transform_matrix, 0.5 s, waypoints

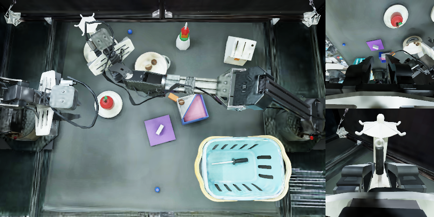R 255 207 142, 76 55 -36, 59 -81 2, 14. L 5 227 243, 0 -50 -86, 100 0 -1, 24. Camera -120 0 850, 21 0 -98, 0 -100 0
right matrix: 0.280 0.593 0.755 0.255 0.226 -0.805 0.548 0.207 0.933 0.018 -0.359 0.142; gripper: 0.014
left matrix: -0.003 1.000 -0.005 0.005 0.864 0.000 -0.503 0.227 -0.503 -0.005 -0.864 0.243; gripper: 0.024

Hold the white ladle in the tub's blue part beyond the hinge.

right matrix: 0.283 0.592 0.754 0.240 0.213 -0.806 0.553 0.199 0.935 0.004 -0.354 0.151; gripper: 0.000
left matrix: -0.002 1.000 -0.003 0.005 0.865 0.000 -0.502 0.228 -0.502 -0.004 -0.865 0.243
